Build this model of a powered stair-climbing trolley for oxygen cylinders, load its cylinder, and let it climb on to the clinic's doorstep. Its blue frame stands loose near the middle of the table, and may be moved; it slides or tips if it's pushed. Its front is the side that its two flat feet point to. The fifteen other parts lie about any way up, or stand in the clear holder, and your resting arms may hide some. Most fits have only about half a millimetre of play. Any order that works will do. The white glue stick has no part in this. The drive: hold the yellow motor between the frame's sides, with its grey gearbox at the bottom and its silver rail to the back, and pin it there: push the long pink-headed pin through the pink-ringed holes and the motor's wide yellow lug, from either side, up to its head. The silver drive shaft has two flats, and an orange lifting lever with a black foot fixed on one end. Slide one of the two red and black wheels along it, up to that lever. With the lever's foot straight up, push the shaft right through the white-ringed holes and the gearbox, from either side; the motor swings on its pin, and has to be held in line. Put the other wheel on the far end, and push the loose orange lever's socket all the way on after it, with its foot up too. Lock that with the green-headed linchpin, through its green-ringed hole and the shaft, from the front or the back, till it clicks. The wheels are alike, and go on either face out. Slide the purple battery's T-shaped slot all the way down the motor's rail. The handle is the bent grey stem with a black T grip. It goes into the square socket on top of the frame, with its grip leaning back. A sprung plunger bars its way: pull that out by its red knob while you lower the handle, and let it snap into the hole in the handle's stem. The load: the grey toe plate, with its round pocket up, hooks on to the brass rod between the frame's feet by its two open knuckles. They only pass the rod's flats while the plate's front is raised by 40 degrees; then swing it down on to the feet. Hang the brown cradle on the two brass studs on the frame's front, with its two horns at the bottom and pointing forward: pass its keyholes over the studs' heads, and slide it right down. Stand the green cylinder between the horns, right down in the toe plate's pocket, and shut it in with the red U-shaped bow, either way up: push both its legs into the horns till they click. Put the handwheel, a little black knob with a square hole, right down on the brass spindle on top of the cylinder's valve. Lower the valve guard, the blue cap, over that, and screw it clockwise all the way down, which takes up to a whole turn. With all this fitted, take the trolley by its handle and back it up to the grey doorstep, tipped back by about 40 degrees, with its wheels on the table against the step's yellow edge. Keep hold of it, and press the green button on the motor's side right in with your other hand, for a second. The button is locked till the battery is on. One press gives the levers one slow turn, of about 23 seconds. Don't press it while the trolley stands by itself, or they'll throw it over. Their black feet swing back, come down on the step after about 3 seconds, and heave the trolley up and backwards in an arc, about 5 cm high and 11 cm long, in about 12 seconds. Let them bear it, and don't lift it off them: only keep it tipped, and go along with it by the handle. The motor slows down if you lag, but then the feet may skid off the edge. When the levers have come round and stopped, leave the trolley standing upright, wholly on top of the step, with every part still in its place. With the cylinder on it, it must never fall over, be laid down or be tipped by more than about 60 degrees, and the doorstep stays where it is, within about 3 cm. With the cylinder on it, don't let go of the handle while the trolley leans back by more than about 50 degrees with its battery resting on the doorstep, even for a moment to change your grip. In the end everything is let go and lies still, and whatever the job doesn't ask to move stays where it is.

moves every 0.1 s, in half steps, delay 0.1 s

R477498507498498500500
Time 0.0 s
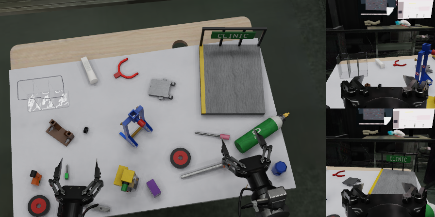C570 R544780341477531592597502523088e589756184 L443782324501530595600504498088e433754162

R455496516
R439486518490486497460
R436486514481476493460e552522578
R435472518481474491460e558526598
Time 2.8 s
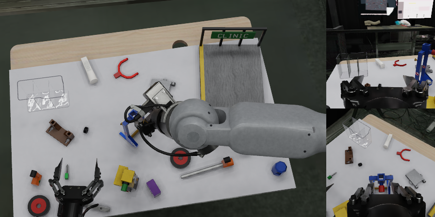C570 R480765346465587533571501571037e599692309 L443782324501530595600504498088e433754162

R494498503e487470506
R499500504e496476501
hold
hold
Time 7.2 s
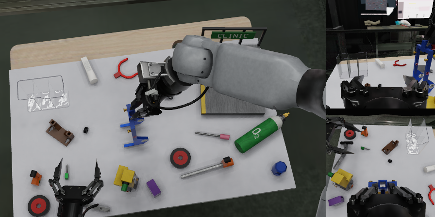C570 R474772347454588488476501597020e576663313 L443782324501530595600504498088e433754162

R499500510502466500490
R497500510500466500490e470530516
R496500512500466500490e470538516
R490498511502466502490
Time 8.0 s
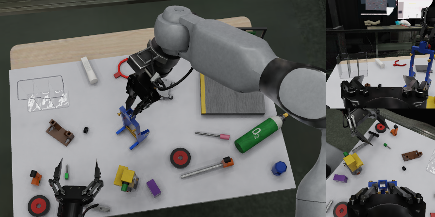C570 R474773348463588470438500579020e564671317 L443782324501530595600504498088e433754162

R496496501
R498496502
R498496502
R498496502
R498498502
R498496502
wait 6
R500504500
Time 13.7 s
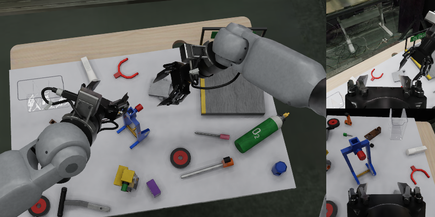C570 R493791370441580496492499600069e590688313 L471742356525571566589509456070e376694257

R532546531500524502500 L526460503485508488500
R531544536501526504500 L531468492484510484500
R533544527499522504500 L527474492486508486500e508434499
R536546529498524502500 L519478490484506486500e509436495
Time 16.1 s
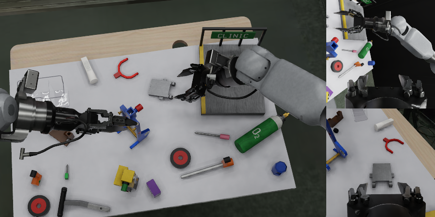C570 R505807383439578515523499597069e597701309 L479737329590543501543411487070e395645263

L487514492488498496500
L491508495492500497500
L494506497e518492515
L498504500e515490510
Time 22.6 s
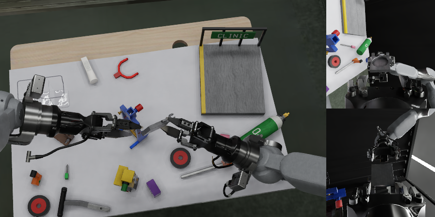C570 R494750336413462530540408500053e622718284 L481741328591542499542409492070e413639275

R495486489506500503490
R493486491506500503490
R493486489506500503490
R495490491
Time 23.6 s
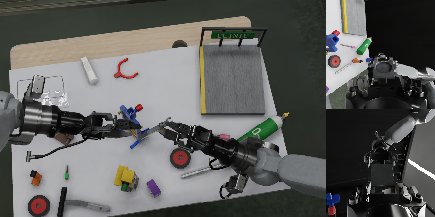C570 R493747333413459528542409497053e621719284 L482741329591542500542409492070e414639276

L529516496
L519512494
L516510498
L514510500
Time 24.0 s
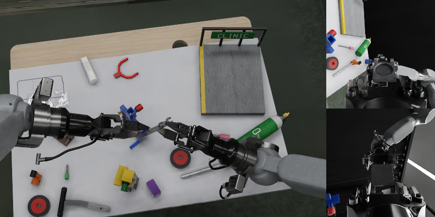C570 R493747333413459528542409496053e621719284 L486743329591541501541409492070e415639277

L514510498
L514508498
L516510498
L514510498
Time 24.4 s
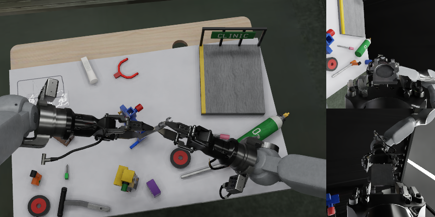C570 R493747333413459528542409496053e621719284 L489744329591541501541409492070e416640278

L508506497498502500460
L504504499498500500460
L502502500500500500460
L500504500500500500460
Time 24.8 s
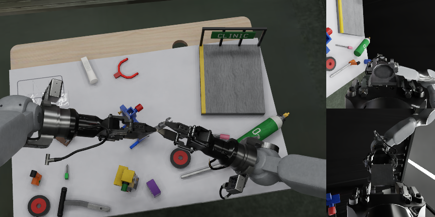C570 R493747333413459528542409497053e621719284 L490745328591540500540409492054e416640279

L498504500500500500460
L498504500500500500460
L500504500
L500504500
L500504500
L498504500
L498504500
L498504500
L498504500
L498504500
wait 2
R500498500500498500514
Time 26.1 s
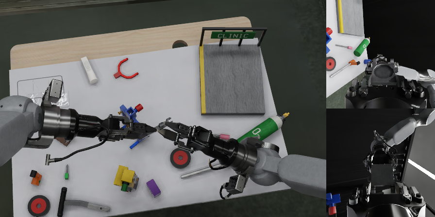C570 R493747333413459528541409496053e621719284 L490745328592540500540409492054e416641279

R500498500500498500514
R500498502502500500512
R500506502
R500508502
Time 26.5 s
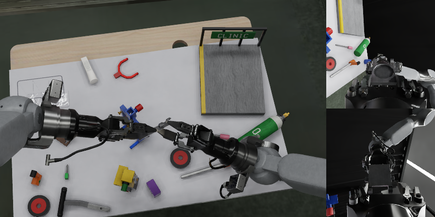C570 R493746333413458527543410496067e621719284 L490745328592540500540409492054e416641279

R500508502
R500508502
R517516496
R533524492
R546528490
R548530490
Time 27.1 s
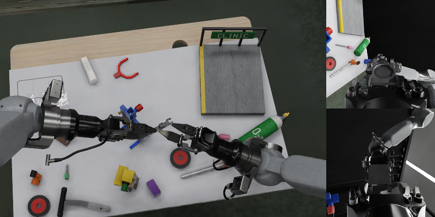C570 R498748331414457527543410496067e623718282 L490745328591541500541409492054e416640279

R530538504494502481500 L480512499505504511490
R512546516490502466500e532468470 L460524495511506524490
R507534521491500464500e532464470 L450534499516508528490
R503532521493500465500 L450540495516510528490
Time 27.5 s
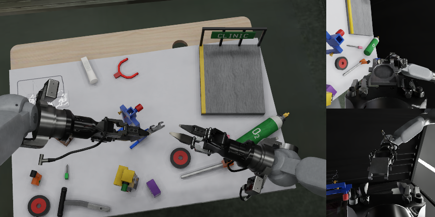C570 R502756333407476529526403500067e628713278 L483751328585553500552416484054e417638278

R503534523493502465500 L454550498518510529490e496490487
R503534523493502465500 L458550498518510529490e492492487
R505536521491500464500 L466550501519512527490
R505538523491500464500 L469552502519514527490
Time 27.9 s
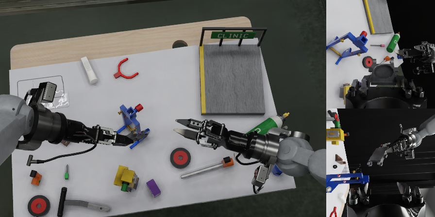C570 R502763339405502531500400506067e632706275 L473763328571570502567433469054e417636276

R505540523493500465500 L471556502519514527490e496502501
R505540523493500465500 L473558503519512527490e488508500
R509542525491502464500 L483554506519512523490
R508540527491502464500 L487556504519516523490
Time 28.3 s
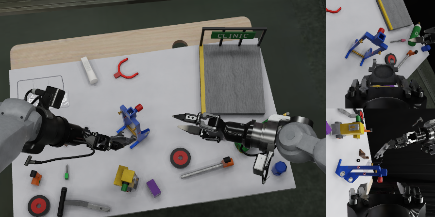C570 R504772344409528530474404512067e632702276 L466775330556583508576454454054e419637277

R508540527493500463500 L489558507517518524490
R506538527493500465500 L491556507517516524490e506516519
R504522515497500479500e492504511 L497554510517516524490e498520516
R503508506499500494500e500508500 L503552508517516522490
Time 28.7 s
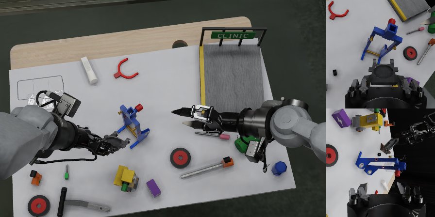C570 R504778349417548529454412516067e630700279 L461787333540591515577476440054e422640282

R506510499 L507550511517518522490
R508510499 L507546509515518522490e511524524
R506508499 L508530503508512515490e487524510
R506510499 L516522504503506504490
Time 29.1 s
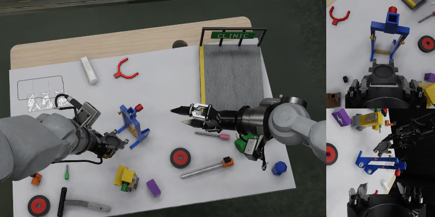C570 R504778349417548528454413516067e630701279 L461796336527594521572495431054e425644286

R506508499 L513520510504504503490
R506508501 L509522511503504504490
R506508501 L509516511503504504490e479526505
R506508501 L509514509e467526502
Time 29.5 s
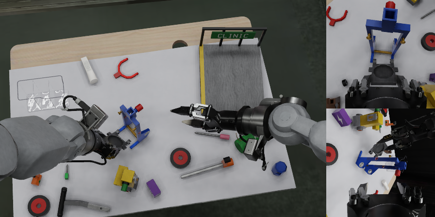C570 R504778349417548528454413516067e630701279 L462800338524594523570500428054e424647288

R506508501 L511510510502502498490
R506508501 L509510509502502500490
R504506499 L505510509502502502490
R504506499 L507510507e486518502
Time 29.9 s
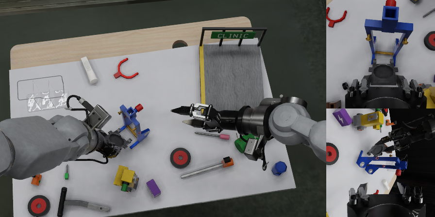C570 R505779349418549528454413517067e630701279 L462802340523594524569501428054e420651289

R502504498 L505504505e482514500
R502504498 L506500503
L506498501
L504498501
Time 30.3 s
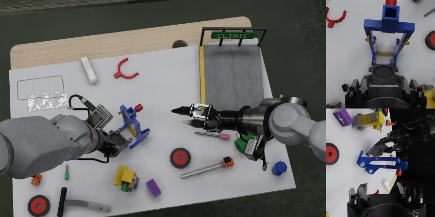C570 R505779349418549528454413517067e630701279 L463803340523594524569501427054e419653289

L504498501
L504498501
L504498501
L504498501
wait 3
L506504503
L509506507
L507506507
L507508507502502500490e488516502
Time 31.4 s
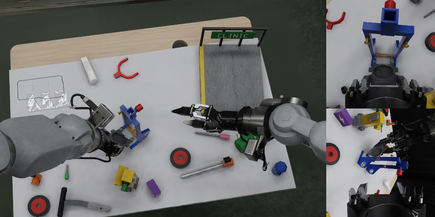C570 R505779349418549528454413517067e630701279 L464804341524594524569501427054e419654290

L509508505e484520502
L510506503
L508504503500504498490
L504506503500508500490
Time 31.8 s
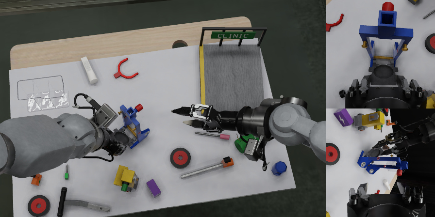C570 R505779349418549528454413517067e630701279 L466805342525594524567501426054e418656290

L501506504500510500490
L501506504500512500490e490512501
L499506504500508500490e488514500
L503504504
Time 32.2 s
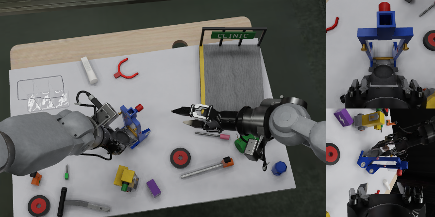C570 R505779349418549528454413517067e630701279 L466805343526594522562501421054e417658291

L505506505
L507508505
L507510507
L507508507
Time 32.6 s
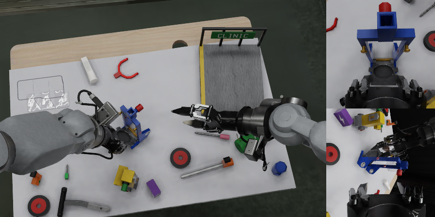C570 R505779349418549528454413517067e630701279 L467807344526594522562501421054e417659291

L507508507e492516503
L509508507e490518503
L505506505
hold
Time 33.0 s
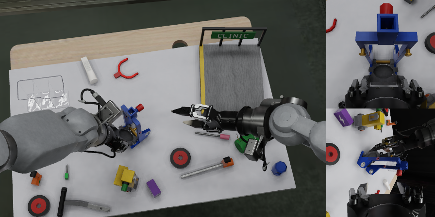C570 R505779349418549528454413517067e630701279 L469808345526594522562501421054e416661292

hold
hold
L500500500
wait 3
R496502499491510509500
R492506499482520518500
R489510492477522521460
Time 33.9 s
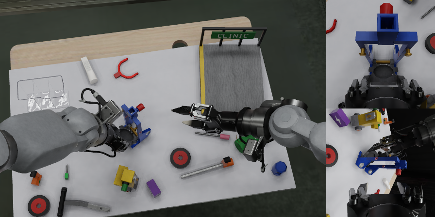C570 R504780349417546531461412526067e630702278 L469808345526594522562501421054e416662292

R487510492477522521460
R487510492477522521469
R485510492477520523488
R481512491477520523500
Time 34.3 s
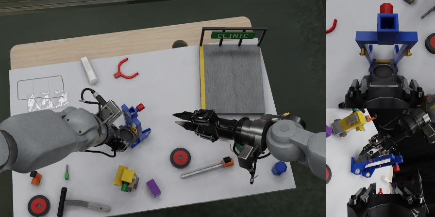C570 R502781348416538538481413546026e630705277 L469808345526594522562501421054e416662292

R481514493475522521500
R481512493475522521500
R479510493477522521500
R479510493479522521500
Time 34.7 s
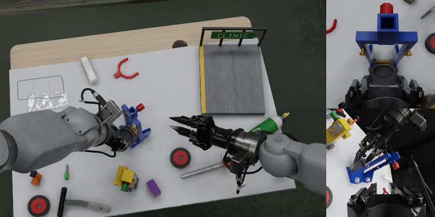C570 R499784347418533546503422562025e629710278 L469808345526594522562501421054e416662292

R477510491479520523500
R477512493477520523500
R476514495477522521500e486542496
R474512495477522521500e486546496
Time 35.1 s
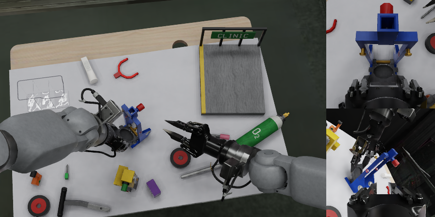C570 R495787347421529554525435572025e626717278 L469808345526594522562501421054e416662292

R475512493477522523500
R475514493477522523500
R475516493477522523500
R475514493477522523500
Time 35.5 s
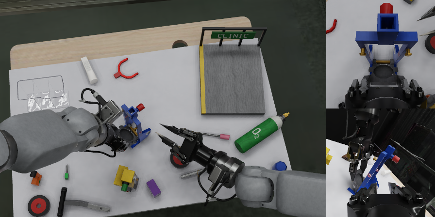C570 R491791345426527562547455576025e623725278 L469808345526594522562501421054e416662292

R474512495477522521500
R473512494477520521500
R473512494479520523500
R476514495479522523500
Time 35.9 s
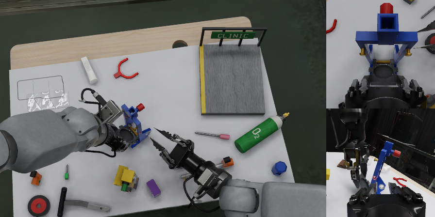C570 R486793344432526568564476573025e618734278 L469808345526594522562501421054e416662292

R478518495477524521500
R476514497477524523500
R474512497477522523500
R481510508486512512500e476536487
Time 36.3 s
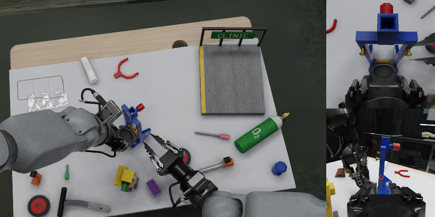C570 R481797343440529574578500563025e612742277 L469808345526594522562501421054e416662292

R486506516e485520494
R493504521
R492504517
R491500519
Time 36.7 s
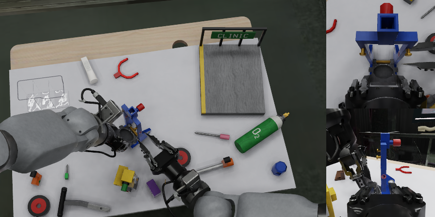C570 R479799345440529574578502562025e609746276 L469808345526594522562501421054e416662292

R491500519
R492500515
R497500510502502500475
R499498506502502500475
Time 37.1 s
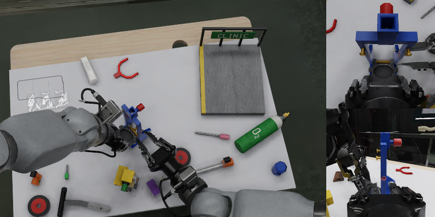C570 R477799347440529575578502562015e607746277 L469808345526594522562501421054e416662292

R499498504500500500486
R498498502500500502489
R498498502500500502489
R500498502500500500489
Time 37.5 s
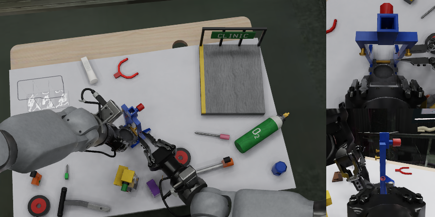C570 R478799347441529575579502562012e607747277 L469808345526594522562501421054e416662292

R498500502
R498502502
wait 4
R496500499 L502502500
R492500497 L504504503
R494500497 L502506500505500495490
R495500495 L502508498510500489490
R493500493 L501510496510500485490
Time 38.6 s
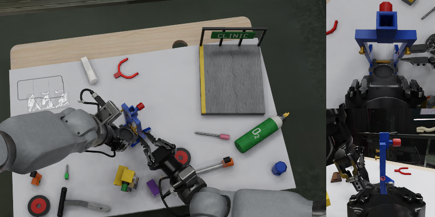C570 R478799348441529576579502561012e607747277 L469808345530592525562502421054e413663291

R493500493 L499510494512500483490
R493500493 L499510494513500481490e448534479
R493500493 L499512494513500481490e449538477
R493500493 L499512494515500480490
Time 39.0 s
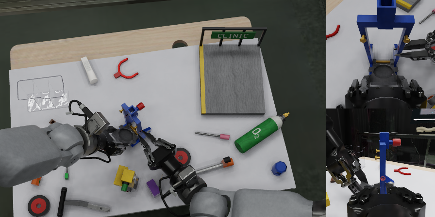C570 R478799348441529576579501561012e607747277 L468810345541585534562502421054e405669287

R493500493 L499512494515500480490
R493500493 L501512494515500480490
R493500493 L501512494515500480490
R493500493 L501512494515500478490
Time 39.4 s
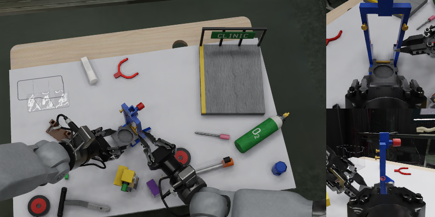C570 R478799348441529576579501561012e607747277 L468812345553573543562502422054e397678283

R493500493 L501512494517500478490
R497500496 L501512494517500478490
R502500500 L503512494517500478490
L504508497510502487490e475548476
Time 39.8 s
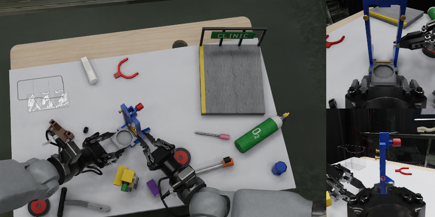C570 R477799347441529575579502562012e607747277 L467814344563558552563502422054e393687280

L504504499e482524482
L504500499
L504500499
L504500499
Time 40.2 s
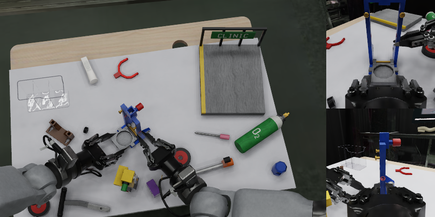C570 R477799347440529575579502562012e607747277 L467815344564556552562502422054e390691278

L504500497
L504500497
L504500499
L504500499
L504500497
L504500497
L504500499
L504500499
L504500497
L502500498
L502500498
L504500497
L504500497
L504500499
L504500499
L504500497
L503500496
L502500498
L504500499
L504500497
L503500496500500500514
L502500498500500500512
L504500497498500498510
hold
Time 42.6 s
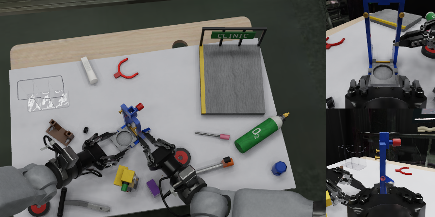C570 R477799347440529575579502562012e607747277 L468814344564556552562501422064e390691278

hold
hold
hold
L483488490
L467474477
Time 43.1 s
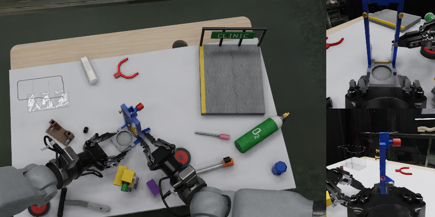C570 R477799347440529575579502562012e607747277 L467814343565556552563501422064e389690276

L450466481495494507500
L443462490490486515500e460450440
L466468501495490509500e470470456
L467470506495490509524
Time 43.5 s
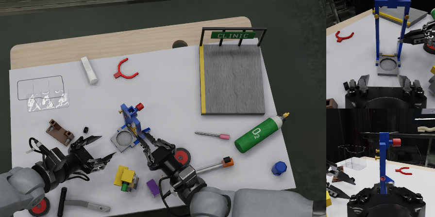C570 R477799347440529575579502562012e607747277 L456808341557562554568502426064e383682268

L447474503488486517524
L455472508492488513516
L455476508492492511500
L441482506488490513500e486474468
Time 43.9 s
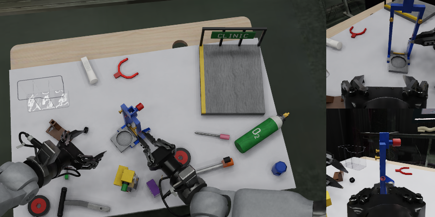C570 R477799347440529575579502562012e607747277 L447805341546572552573503432087e381676262

L438478514490488513500e486478468
L441482518489490511500
L441486518487492510500
L435490522490492513500
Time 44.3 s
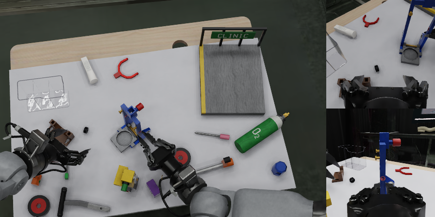C570 R477799347440529575579502562012e607747277 L434802343536581547578502437087e380672259

L460494515495496509500
L470502512495498505500e498502500
L470508510494498503500e498508502
L468508512496498503500
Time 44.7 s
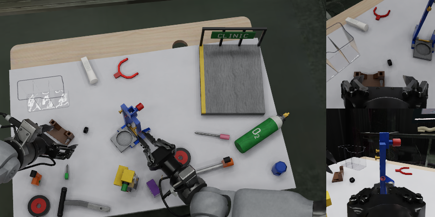C570 R477799347440529575579502562012e607747277 L427802346531584544579503439087e380670259

L473508508496498503500
L481508508
L485506506498500502500
L485506504496500501500
